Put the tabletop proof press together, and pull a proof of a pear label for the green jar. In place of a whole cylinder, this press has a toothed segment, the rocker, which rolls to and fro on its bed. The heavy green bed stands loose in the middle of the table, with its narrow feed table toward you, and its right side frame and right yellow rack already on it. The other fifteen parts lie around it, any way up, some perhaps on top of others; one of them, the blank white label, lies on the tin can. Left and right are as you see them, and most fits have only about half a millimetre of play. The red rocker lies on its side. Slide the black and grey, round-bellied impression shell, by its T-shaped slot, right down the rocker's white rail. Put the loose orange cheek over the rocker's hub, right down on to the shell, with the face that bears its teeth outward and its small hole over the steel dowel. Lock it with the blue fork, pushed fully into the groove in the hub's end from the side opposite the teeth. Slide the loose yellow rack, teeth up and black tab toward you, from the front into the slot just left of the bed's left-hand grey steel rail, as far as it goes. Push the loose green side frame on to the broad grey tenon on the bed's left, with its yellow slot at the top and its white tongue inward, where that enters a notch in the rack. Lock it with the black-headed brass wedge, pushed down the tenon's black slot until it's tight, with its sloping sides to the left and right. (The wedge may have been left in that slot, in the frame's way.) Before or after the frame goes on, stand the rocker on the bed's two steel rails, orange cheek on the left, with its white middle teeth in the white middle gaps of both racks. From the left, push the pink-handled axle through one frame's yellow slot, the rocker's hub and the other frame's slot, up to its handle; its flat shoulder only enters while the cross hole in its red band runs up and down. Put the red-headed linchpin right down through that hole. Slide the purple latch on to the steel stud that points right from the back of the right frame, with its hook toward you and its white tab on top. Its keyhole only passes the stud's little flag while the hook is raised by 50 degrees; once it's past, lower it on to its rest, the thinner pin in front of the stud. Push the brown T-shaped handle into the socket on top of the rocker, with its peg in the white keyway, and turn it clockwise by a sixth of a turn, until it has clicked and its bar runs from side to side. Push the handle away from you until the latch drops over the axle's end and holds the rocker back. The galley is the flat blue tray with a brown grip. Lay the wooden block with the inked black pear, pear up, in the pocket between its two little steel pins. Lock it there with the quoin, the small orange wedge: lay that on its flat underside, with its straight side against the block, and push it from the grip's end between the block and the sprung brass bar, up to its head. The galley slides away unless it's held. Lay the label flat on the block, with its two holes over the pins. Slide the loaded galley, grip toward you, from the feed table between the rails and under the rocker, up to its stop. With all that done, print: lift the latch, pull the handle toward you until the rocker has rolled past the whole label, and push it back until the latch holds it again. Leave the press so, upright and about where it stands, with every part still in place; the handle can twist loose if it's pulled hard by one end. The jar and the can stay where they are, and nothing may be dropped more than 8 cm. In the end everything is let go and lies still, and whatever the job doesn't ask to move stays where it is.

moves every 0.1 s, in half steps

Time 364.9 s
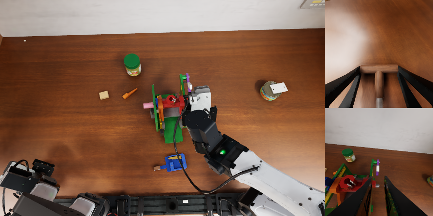C569 R528651316497537593600494506025 L381696260438575523534499594071

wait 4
R497498499499496503508 L498494501
R496496497496494506508 L498488501501500502490
R492488493492486515500 L499468503504502505490
R486482489488480521500 L498450505506502508490
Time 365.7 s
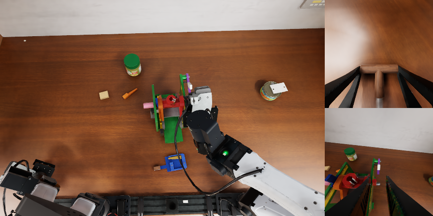C569 R528650315492540592599496510032 L382696259439576523534499594071

R481472487486474531500 L498422510510504511490
R473472484483470535500 L496398515513506514490
R473482486487474528500 L487404519514506516490
R471484485487474528500 L489400523515508513490
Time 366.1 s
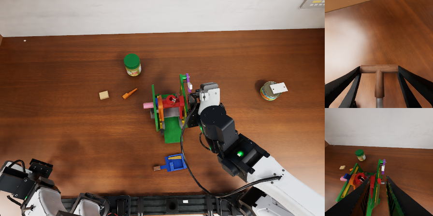C569 R526646313477543587597510521033 L385687259439575525536498593071

R473486486484474527500 L503402521513510505490
R475482485484474527500 L506396522516510506490
R474478483485474529500 L502384528519510508490
R474480482484472527500 L508386527518512505490
